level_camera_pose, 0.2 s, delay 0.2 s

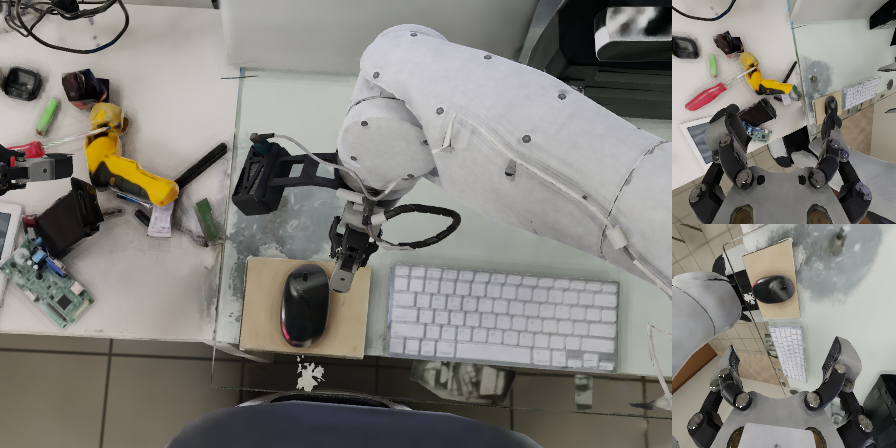R 16 761 153, -16 95 -25, 23 28 93, 120. L -316 717 229, 49 79 38, 87 -41 -27, 101. Camera 915, 0 98 22, 100 0 0
R504690288484595475523528593120 L421679307549579538587459473101

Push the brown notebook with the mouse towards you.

done
